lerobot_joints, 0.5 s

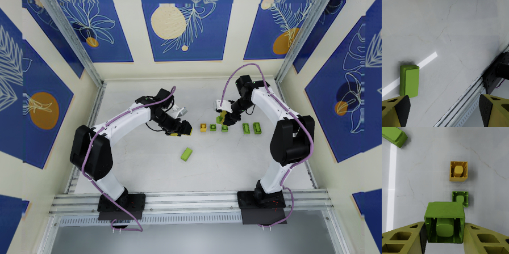R joints 11 104 86 -65 -31 -77, 345 -155 141, 2 52 -85, 100 -2 1, 31. L joints -31 100 78 -52 38 -15, 266 24 148, -13 -63 -76, -31 -70 64, 63. Camera -113 -5 851, 51 0 -86, -2 -100 -1
{"right_j1.pos": 10.8, "right_j2.pos": 104.3, "right_j3.pos": 86.5, "right_j4.pos": -64.8, "right_j5.pos": -30.7, "right_j6.pos": -77.2, "right_grip.pos": 33, "left_j1.pos": -30.7, "left_j2.pos": 99.6, "left_j3.pos": 77.9, "left_j4.pos": -52.2, "left_j5.pos": 38.0, "left_j6.pos": -14.8, "left_grip.pos": 68}

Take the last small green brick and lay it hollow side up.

{"right_j1.pos": 9.8, "right_j2.pos": 110.1, "right_j3.pos": 92.5, "right_j4.pos": -78.4, "right_j5.pos": -6.5, "right_j6.pos": -81.0, "right_grip.pos": 23, "left_j1.pos": -43.0, "left_j2.pos": 106.1, "left_j3.pos": 85.6, "left_j4.pos": -67.9, "left_j5.pos": 11.5, "left_j6.pos": -16.1, "left_grip.pos": 68}
